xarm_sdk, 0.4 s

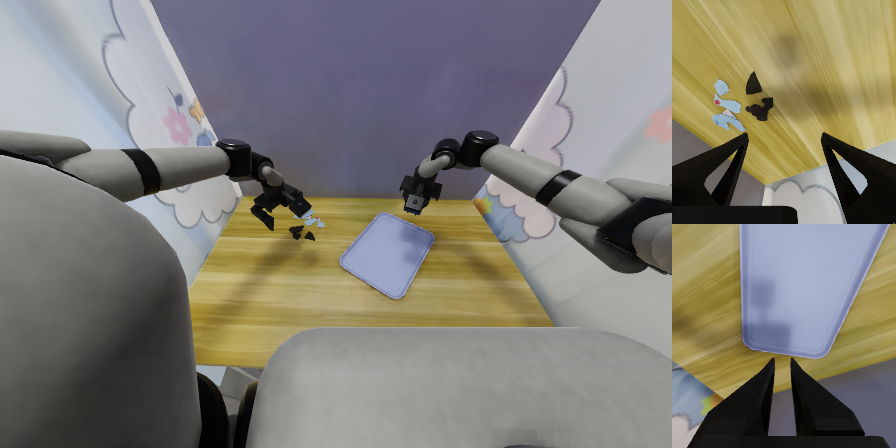R 537 -167 126, -1 0 -100, 45 89 0, 19. L 513 225 117, 0 0 -100, -82 58 0, 89. Base. Camera 64 61 560, 69 1 -72, 0 -100 -1
right.set_servo_cartesian([536.8, -167.3, 126.5, -179.9, -0.6, 153.3])
right.set_gripper_position(178)
left.set_servo_cartesian([513.4, 225.4, 117.4, -179.8, 0.1, -125.2])
left.set_gripper_position(843)
base.move(0.0, 0.0, 0.0)

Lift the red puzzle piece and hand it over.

right.set_gripper_position(174)
base.move(19.7, -1.6, -0.4)
